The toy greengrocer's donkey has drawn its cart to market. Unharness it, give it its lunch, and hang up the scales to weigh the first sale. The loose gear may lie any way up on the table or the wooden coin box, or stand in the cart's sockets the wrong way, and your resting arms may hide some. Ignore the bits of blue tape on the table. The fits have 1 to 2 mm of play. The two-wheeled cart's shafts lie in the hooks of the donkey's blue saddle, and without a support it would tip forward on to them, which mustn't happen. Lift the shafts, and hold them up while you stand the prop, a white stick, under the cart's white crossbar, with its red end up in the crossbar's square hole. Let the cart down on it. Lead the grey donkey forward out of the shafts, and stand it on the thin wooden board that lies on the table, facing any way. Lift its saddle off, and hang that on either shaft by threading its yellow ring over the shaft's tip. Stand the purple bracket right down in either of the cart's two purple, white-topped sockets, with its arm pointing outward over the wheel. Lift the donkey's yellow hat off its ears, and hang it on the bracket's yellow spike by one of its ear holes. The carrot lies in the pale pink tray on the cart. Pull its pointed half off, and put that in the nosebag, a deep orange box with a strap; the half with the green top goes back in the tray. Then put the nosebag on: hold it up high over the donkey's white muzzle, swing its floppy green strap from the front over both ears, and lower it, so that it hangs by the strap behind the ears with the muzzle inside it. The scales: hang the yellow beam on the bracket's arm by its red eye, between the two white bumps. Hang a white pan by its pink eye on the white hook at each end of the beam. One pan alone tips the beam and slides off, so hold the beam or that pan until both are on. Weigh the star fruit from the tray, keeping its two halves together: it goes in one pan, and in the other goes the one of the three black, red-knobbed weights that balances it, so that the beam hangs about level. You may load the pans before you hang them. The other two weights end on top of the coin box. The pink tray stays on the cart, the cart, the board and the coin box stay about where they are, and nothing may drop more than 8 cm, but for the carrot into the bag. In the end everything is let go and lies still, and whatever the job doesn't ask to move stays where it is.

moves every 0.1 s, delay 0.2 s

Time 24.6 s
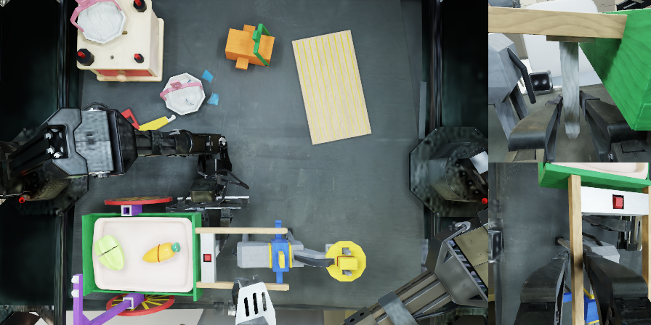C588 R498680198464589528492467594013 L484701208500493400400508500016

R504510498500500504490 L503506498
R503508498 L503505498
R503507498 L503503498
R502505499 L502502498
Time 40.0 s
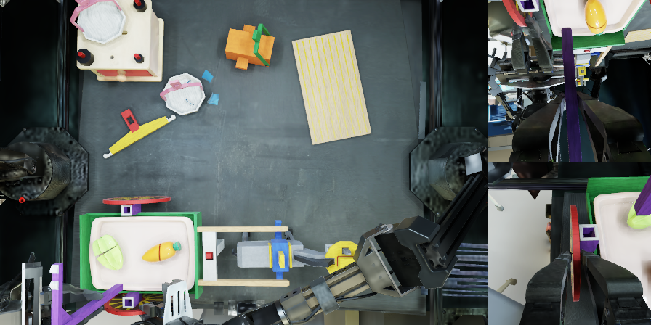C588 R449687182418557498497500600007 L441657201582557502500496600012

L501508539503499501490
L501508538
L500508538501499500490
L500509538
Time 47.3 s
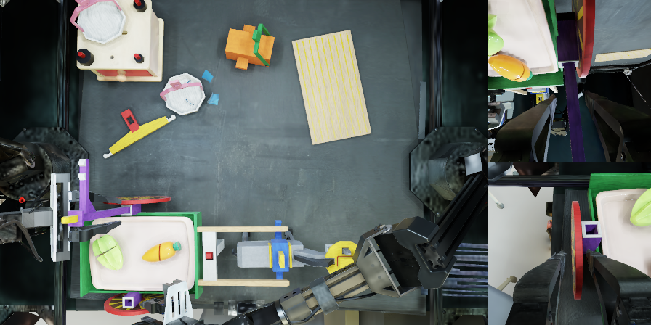C588 R449688181419558497497500600020 L442677233581559503498499600030

hold
hold
R508494500 L491493500
R517489501 L483487500
R526484500 L474481497498500500500
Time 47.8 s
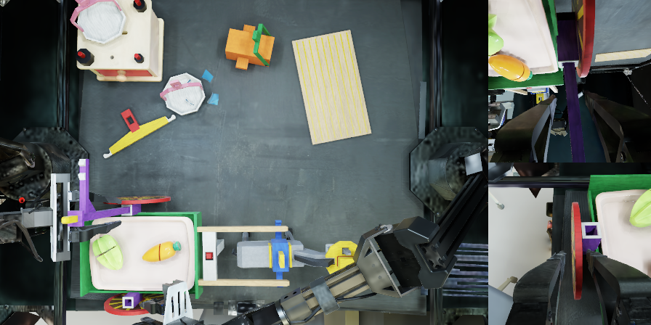C588 R449687181419558497497500600020 L442676233581559503497498600030

R532485500 L470478495497500500500
R540487504502500495500 L474480490490497502500
R546489510503501492500 L479482485484495504500
R547492516503502490500 L485486484482489505505
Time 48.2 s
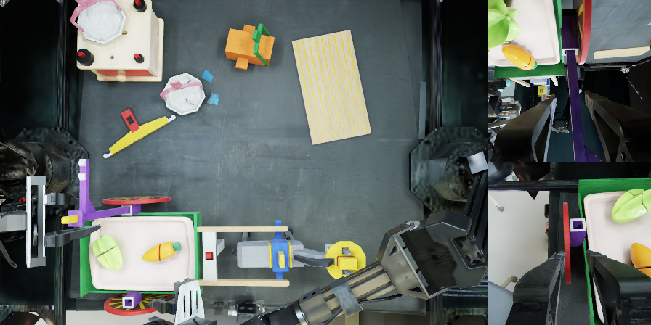C588 R458678185419558499498500600020 L432669230581558500497504600030

R545494518503502489500 L487488482483486505505
R542499517503502489506 L489491484486484504500
R539501514503502489506 L490493484486483504500
R537502512503502489506 L491494486487482504500
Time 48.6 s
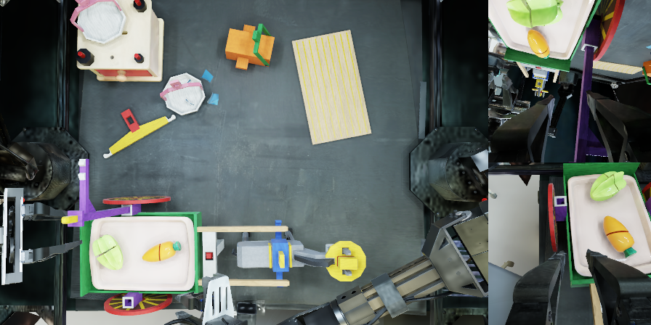C588 R473671192424565503501498600023 L428664225578562500479526594034

R537504512502502489500 L492495487487481504500
R538503512502502488500 L493495488486479503506
R540504512502501487500 L494496489485478502506
R539504513502501487505 L495496490486477502505
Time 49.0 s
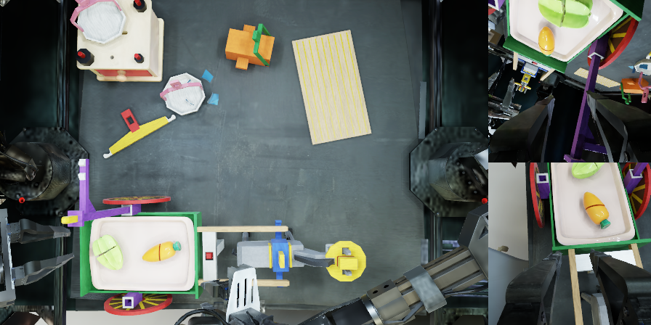C588 R483667197431572506504496600029 L425663220576565506460538583036

R538505511501501487505 L495497491486477502500
R536507511501501486505 L496497493486478501500
R535508511501501485500 L496497493486479500500
R535509511501501483505 L496497493486477500500
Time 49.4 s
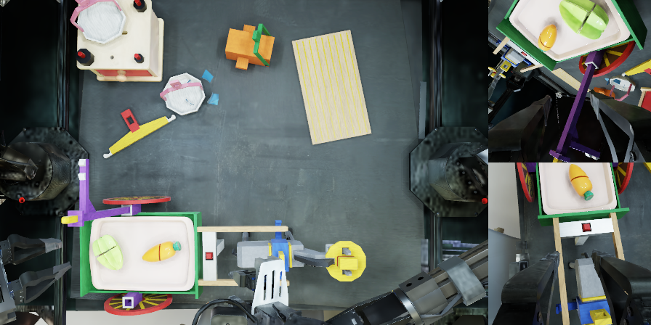C588 R498662203441580507505495600034 L423662216571568517437552558041

R535509512501501482500 L496497493485475500500
R535510513500501481500 L497498494485475500500
R535509512500500481500 L497498494485476499500
R535509509499499480500 L498498495486477498506
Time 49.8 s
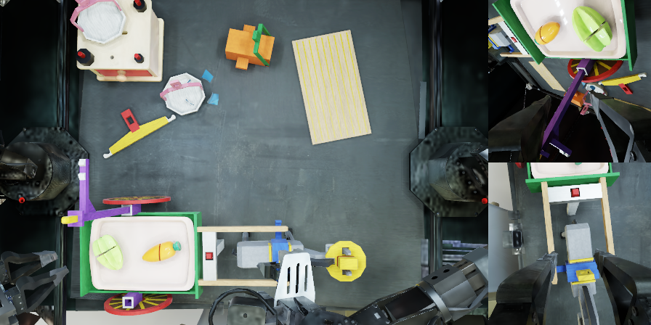C588 R510660207456589506505495600039 L421661213566571525425561527041

R534510508498499479500 L498498494486477498506
R533512505498498477500 L498498495485475498500
R531511504497497476500 L498499495485474497500
R523513500497496478500 L498498495486475497500
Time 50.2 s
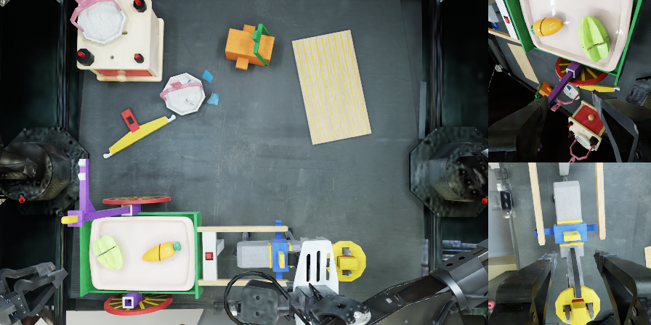C588 R521659210473596504503497600039 L420661210562573530424565498046

R516516497498496480500 L498498496487476497500
R508518496499497486500 L499498496487474497500
R502516496500499491500 L499499496486472496500
R499515496501499494500 L500499496487474495505
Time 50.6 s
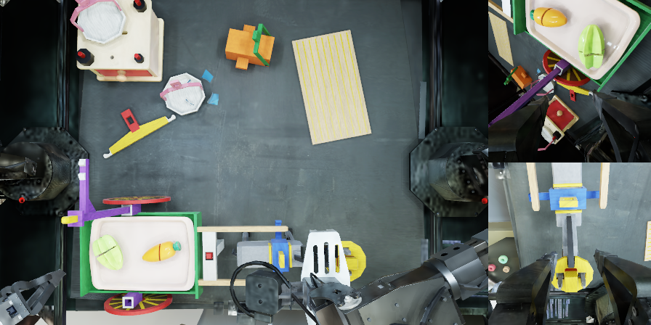C588 R530659211495600499498501600039 L419662207554576538435565461047

R498515497501500495500 L499499496489476496505
R498515497501500495500 L500498499493486498500
R498515497501500495500 L500497501496494499500
R498510498501500497500 L500497502498498500500
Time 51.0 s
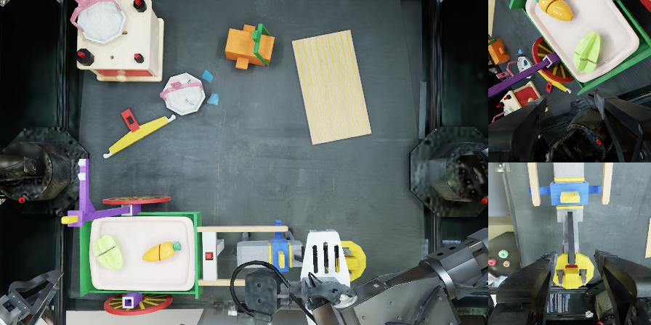C588 R530660211497600499498501600039 L419662205547577543453563438051

R499506499 L499497501
R500503500 L499497502
L500496502
L500497502
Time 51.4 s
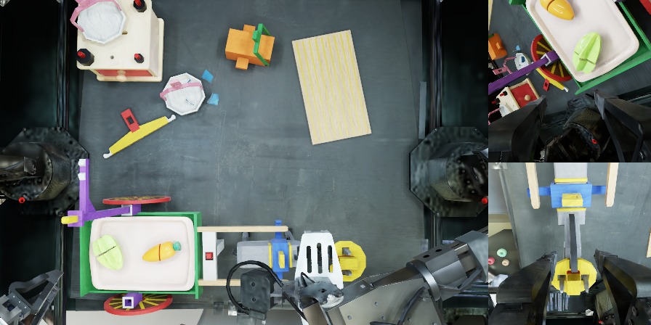C588 R530662211500600500498500600039 L419662205546578543454562437051

L500497502
L500498501
hold
hold
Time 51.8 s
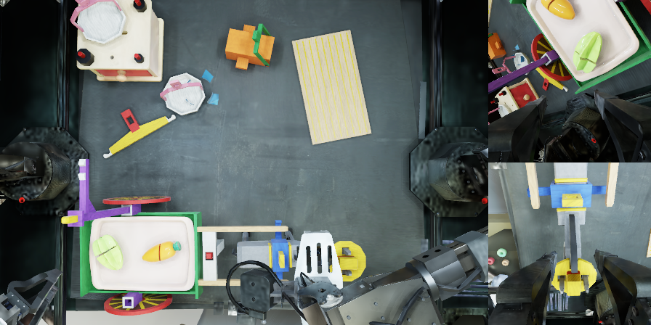C588 R530662211500600500498500600039 L419662206546578542454562436051

hold
L500501498496489497500
L500502495492478495500
L501503494491475494500
L501504494493476495500
L500504494494476495500
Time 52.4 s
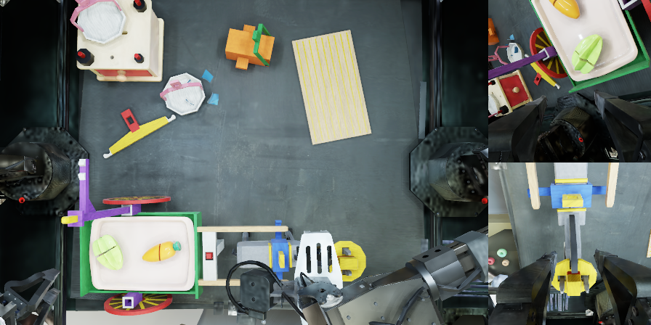C588 R530662210500600500498500600039 L419662205543579544469558425051

L501505494494474494500
L501505495494474494506
L501505495495475494506
L501506495496475494500
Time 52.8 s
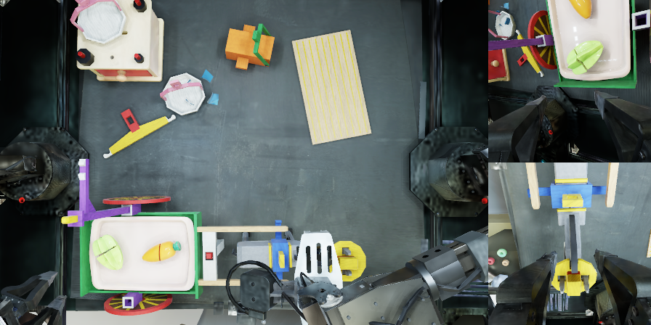C588 R530662210500600500498500600039 L420662203534581548501551414052

L502506495497475494500
L503506496497474493500
L503506496497473493500
L502507496498475494500
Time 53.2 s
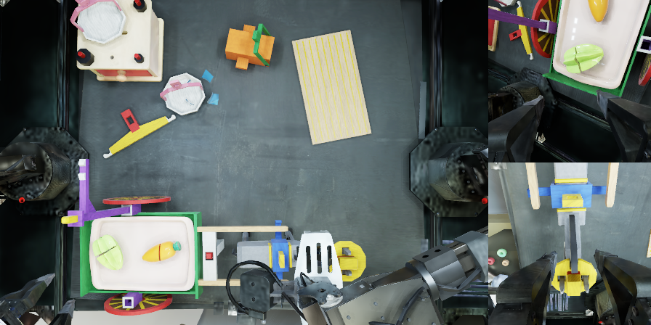C588 R530663211500600500498500600039 L421664201524582553538542418056

L502507497499477494500
L503507496500476493500
L504507496500474493500
L504508497501474493500
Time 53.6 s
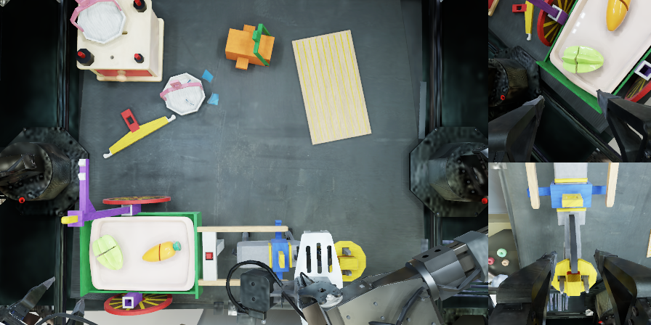C588 R530663211500600500498500600039 L422666199515581556566534433056

L504508498502475494500
L504508498502476494500
L505508498502477494500
L505509499504476494500
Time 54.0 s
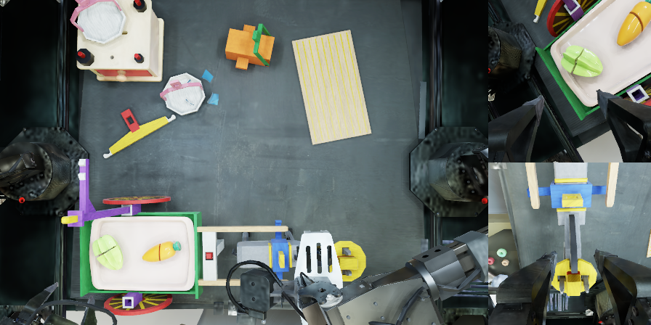C588 R530663211500600500498500600039 L424668198505581559586527456056

L506510499505476494500
L506511499505476494500
L506511499505476494500
L507511501506477495500
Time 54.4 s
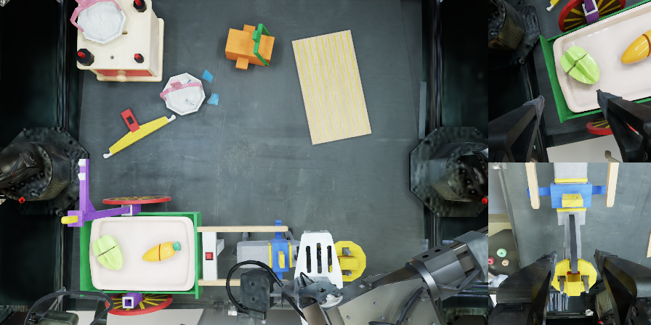C588 R530663211500600500498500600039 L427671197494578562597518486056

L507511501506478496500
L508512502507478496500
L508513503508478496500
L510515504509477496500
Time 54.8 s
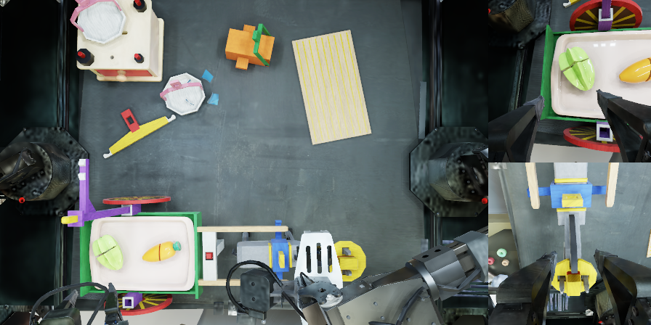C588 R530663211500600500498500600039 L431675198481575564598508520056

L512517506510475496500
L511515506509478497500
L509513506508482499500
L504508503505491500500
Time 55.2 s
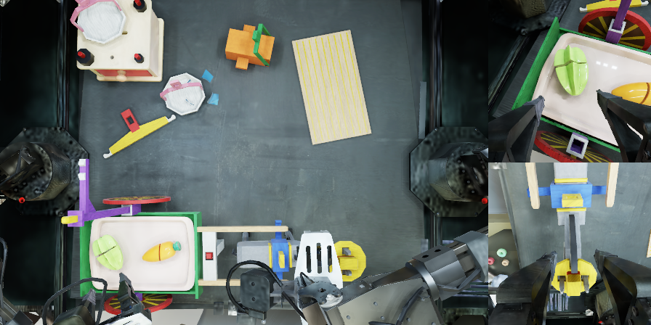C588 R530663211500600500498500600039 L436681200467569564587496549056

L499503501502497501500
L496501500
L496500499
L496500499
